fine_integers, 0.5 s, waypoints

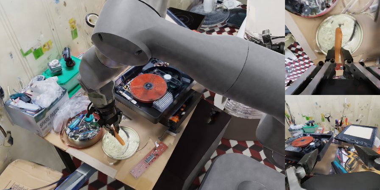R 272 -329 222, 96 20 -22, 21 -98 4, 88. L 486 227 73, -11 -3 -99, -23 -97 5, 13. Camera 133 566 833, 37 -55 -74, -83 -56 0
27238,-32853,22205,-23558,-2869,-18967,8820,48580,22668,7283,30741,-3631,-1569,1307

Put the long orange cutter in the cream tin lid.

27236,-32866,22212,-23562,-2882,-18945,8820,48254,23999,4276,30731,-3760,-1949,0
